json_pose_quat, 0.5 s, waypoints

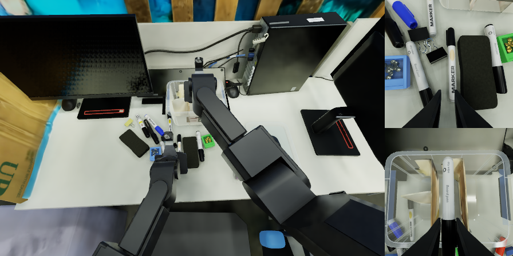R 645 5 163, 51 4 -86, 6 -100 -1, 21. L 442 85 50, 55 -7 -83, 3 -99 10, 18. Base. Camera 220 22 653, 50 0 -86, 1 -100 0
{"right": {"position": [0.645, 0.005, 0.163], "rotation": [0.015, -0.964, -0.028, -0.262], "gripper": 0.021}, "left": {"position": [0.442, 0.085, 0.050], "rotation": [0.044, 0.957, 0.030, 0.285], "gripper": 0.018}, "base": [0.000, 0.000, 0.000]}

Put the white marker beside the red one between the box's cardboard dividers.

{"right": {"position": [0.650, 0.004, 0.161], "rotation": [0.005, -0.965, -0.027, -0.262], "gripper": 0.017}, "left": {"position": [0.440, 0.081, 0.045], "rotation": [0.047, 0.958, 0.029, 0.280]}}
